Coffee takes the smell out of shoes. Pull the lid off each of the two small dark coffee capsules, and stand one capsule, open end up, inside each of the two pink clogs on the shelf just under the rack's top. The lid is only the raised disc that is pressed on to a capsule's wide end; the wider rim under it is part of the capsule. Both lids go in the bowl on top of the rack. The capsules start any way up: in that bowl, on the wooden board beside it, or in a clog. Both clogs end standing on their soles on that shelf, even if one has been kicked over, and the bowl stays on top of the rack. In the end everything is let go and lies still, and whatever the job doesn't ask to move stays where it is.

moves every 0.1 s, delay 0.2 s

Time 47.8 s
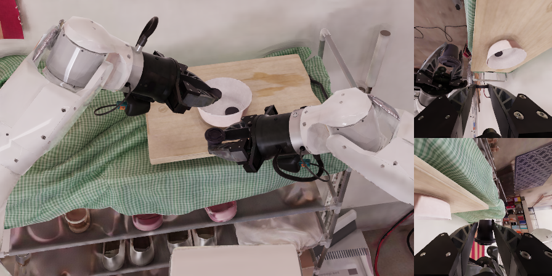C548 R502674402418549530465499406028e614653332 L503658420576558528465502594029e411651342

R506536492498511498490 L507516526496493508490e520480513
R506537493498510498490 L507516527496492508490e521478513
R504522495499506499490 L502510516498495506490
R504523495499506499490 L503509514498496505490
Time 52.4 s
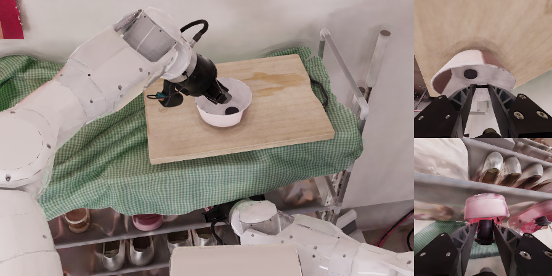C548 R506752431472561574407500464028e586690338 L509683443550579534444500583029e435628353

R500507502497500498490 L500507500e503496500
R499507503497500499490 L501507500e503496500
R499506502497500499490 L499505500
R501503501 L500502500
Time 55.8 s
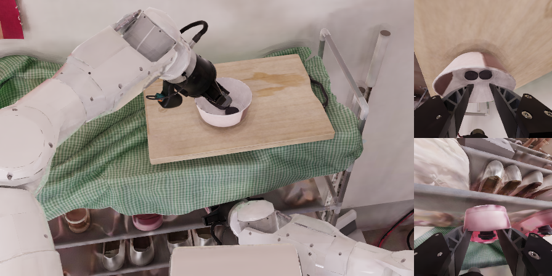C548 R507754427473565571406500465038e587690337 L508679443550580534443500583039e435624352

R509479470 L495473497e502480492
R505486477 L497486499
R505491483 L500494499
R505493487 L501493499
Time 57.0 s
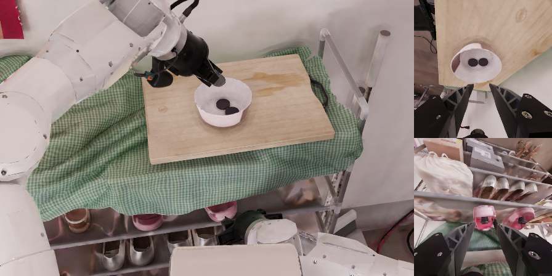C548 R514743409473565571407500464038e601686329 L505667441550580534443500582039e436615349

R502499500
R502499501
R502499500
R502499500
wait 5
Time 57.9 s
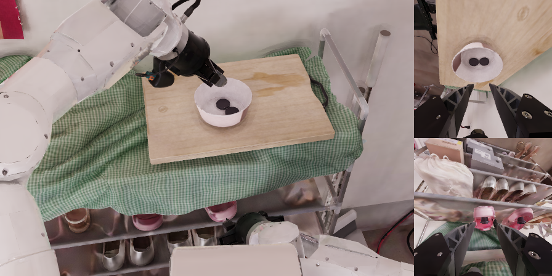C548 R514743408473565571407500464038e602686328 L506667441550580534444500583039e436615349

hold
hold
hold
hold
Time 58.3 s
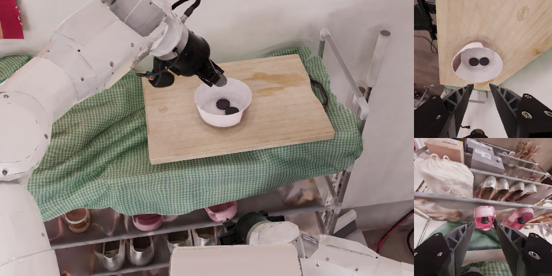C548 R514743408473565571407500465038e602686328 L506667441550580534444500583039e436615349

hold
hold
hold
hold
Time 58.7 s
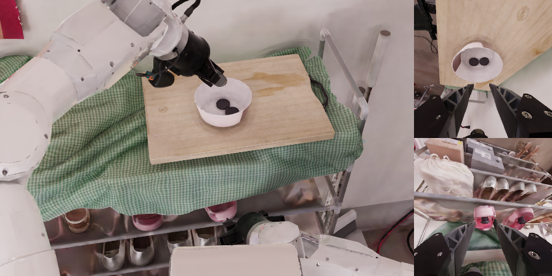C548 R514743409473565571407500465038e602686328 L506667441550580534444500583039e436615349

hold
hold
hold
hold
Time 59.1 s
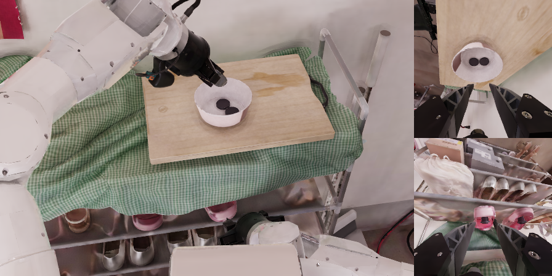C548 R514743409473565571406500465038e602686328 L506667441550580534444500583039e436615349

done
